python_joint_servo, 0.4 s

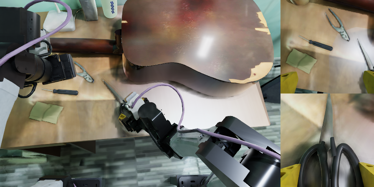R joints 44 99 23 39 1 1, 270 26 13, 59 55 -59, 67 -74 -1, 67. L joints -2 81 83 -69 -6 -15, 315 236 228, 40 9 -91, 23 -97 1, 80. Camera 54 8 716, 37 -2 -93, -3 -100 2
right.servo_j([0.771, 1.721, 0.408, 0.679, 0.022, 0.023])
right.gripper.move(0.067)
left.servo_j([-0.041, 1.408, 1.457, -1.207, -0.110, -0.255])
left.gripper.move(0.080)

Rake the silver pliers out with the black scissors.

right.servo_j([0.770, 1.721, 0.395, 0.715, 0.042, 0.029])
right.gripper.move(0.084)
left.servo_j([-0.134, 1.528, 1.401, -1.074, -0.244, -0.557])
left.gripper.move(0.069)
